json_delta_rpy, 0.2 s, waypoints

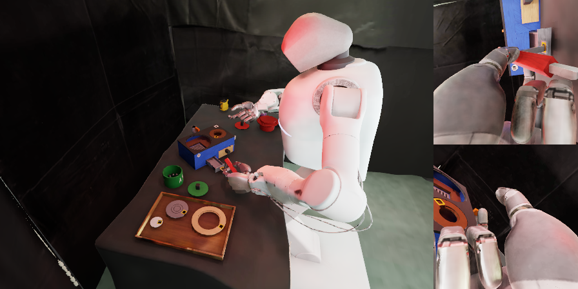R 422 -117 195, 64 74 22, -28 -5 96, 30, tips -45 -76 198, -43 -113 198, -24 -78 95, -3 -79 90, 15 -86 80. L 346 157 79, 44 -88 -21, 62 46 -64, 13, tips -43 83 192, -44 107 193, -26 77 97, -6 78 92, 12 85 81. Camera 159 968 784, 24 -78 -58, -95 -30 0

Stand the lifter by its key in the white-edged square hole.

{"right": {"position": {"x": 0.1, "y": 0.0, "z": 0.1}, "grip": 0.33, "thumb": {"thumb_x": 0.3, "thumb_y": -0.5, "thumb_z": -0.1}, "index": {"index_x": 0.1, "index_y": 0.4, "index_z": -0.1}, "ring": {"ring_x": -0.1, "ring_y": -0.1, "ring_z": -0.1}}, "left": {"position": {"x": 6.7, "y": -4.6, "z": -0.1}, "rotation": {"roll": 0.0, "pitch": -0.1, "yaw": -0.1}, "grip": 0.00, "thumb": {"thumb_x": -0.4, "thumb_y": -0.6, "thumb_z": 0.3}, "index": {"index_x": 0.2, "index_y": -0.5, "index_z": -0.2}, "ring": {"ring_x": 0.0, "ring_y": 0.0, "ring_z": -0.1}}}
